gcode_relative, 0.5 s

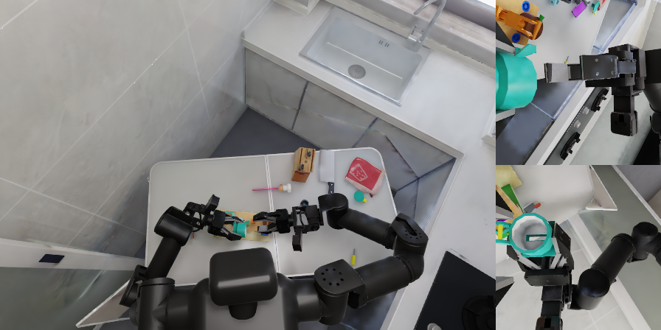R 248 -68 273, 1 97 -24, 52 20 83, 58. L 232 4 244, -34 -89 -30, -87 18 46, 54. Camera 76 -20 1373, 35 -2 -93, -8 -100 0

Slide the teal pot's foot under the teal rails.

T1 G91 G1 X-7.7 Y11.7 Z-10.4 A0.4 B-0.9 C-2.2 S68.8
T2 G91 G1 X-0.9 Y-1.2 Z-0.7 A-2.6 B2.2 C1.1 S41.5
